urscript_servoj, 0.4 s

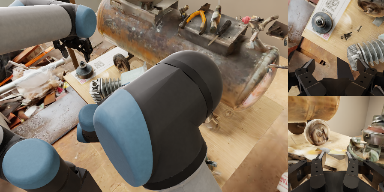R joints -121 -44 95 -63 -139 168, 263 17 40, 32 -94 -13, -94 -32 5, 42. L joints -186 -97 121 -114 -90 -6, 418 396 190, 0 -1 -100, 0 -100 1, 85. Camera -112 -17 729, 60 16 -79, 25 -97 -1
servoj([-2.1176, -0.7746, 1.6551, -1.0917, -2.4325, 2.9320]) # right
rq_move(130) # right
servoj([-3.2536, -1.6917, 2.1161, -1.9926, -1.5752, -0.1114]) # left
rq_move(0) # left

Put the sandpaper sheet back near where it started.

servoj([-2.1077, -0.7839, 1.6649, -1.1332, -2.4267, 2.9025]) # right
